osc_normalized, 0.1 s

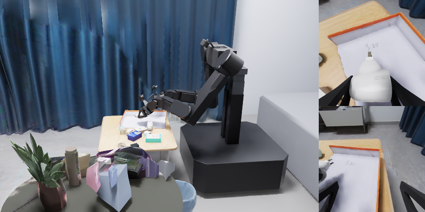R 435 -232 107, 92 0 -39, -2 -100 -3, 99. L 490 -90 76, 60 -40 -69, -55 -83 1, 56. Camera 575 1781 824, -10 -93 -34, -99 11 0

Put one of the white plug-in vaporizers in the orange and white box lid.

[0.000, 0.000, 0.000, 0.000, 0.000, 0.000, -0.97, 0.031, -0.041, -0.060, -0.002, -0.010, -0.036, 0.71]
